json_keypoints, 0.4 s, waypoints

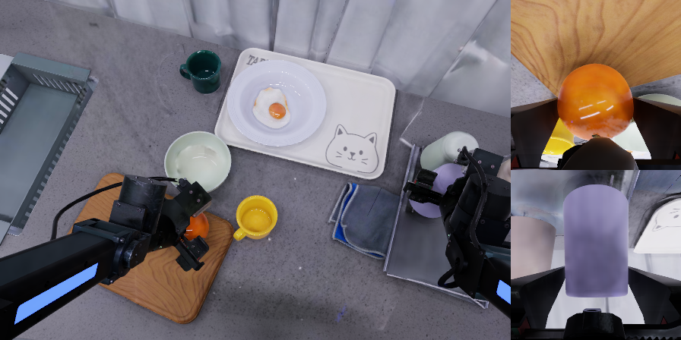R 498 -317 121, 73 -21 -65, 26 96 -1, 73. L 370 156 68, 32 -27 -91, 65 76 0, 70. Camera 232 15 778, 35 3 -93, 12 -99 1
{"right": {"points": [410.5, -292.8, 200.0, 485.6, -362.3, 121.9, 510.1, -272.6, 121.0]}, "left": {"points": [331.0, 188.6, 176.9, 399.0, 189.8, 68.2, 340.4, 121.5, 68.1]}}

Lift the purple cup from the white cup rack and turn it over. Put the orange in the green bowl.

{"right": {"points": [401.0, -289.3, 304.6, 483.0, -338.9, 227.9, 496.6, -289.1, 227.6]}, "left": {"points": [376.3, 188.5, 224.7, 432.1, 175.9, 116.4, 399.3, 139.2, 114.9]}}
